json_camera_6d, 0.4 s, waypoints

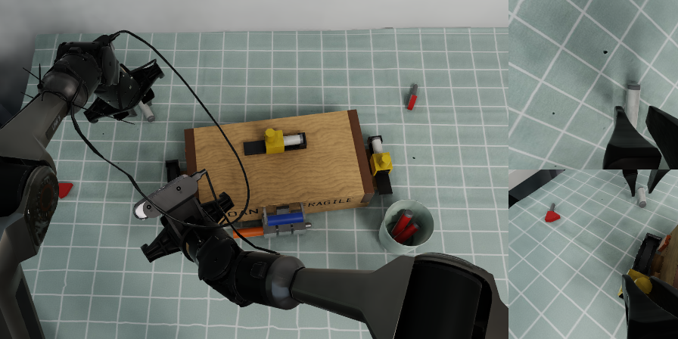R -127 58 819, -44 -31 84, 80 -56 21, 15. L -206 -116 937, 10 13 99, 84 -55 -2, 26. Camera 849, -3 -38 -93
{"right": {"position": [-0.127, 0.058, 0.819], "rotation": [-0.409, -0.763, -0.501, 0.798, -0.565, 0.209], "gripper": 0.015}, "left": {"position": [-0.206, -0.116, 0.937], "rotation": [-0.537, -0.828, 0.164, 0.837, -0.546, -0.016], "gripper": 0.026}}

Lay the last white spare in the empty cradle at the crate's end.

{"right": {"position": [-0.127, 0.058, 0.819], "rotation": [-0.409, -0.763, -0.501, 0.798, -0.565, 0.209], "gripper": 0.000}, "left": {"position": [-0.202, -0.114, 0.950], "rotation": [-0.550, -0.819, 0.162, 0.828, -0.560, -0.022], "gripper": 0.028}}
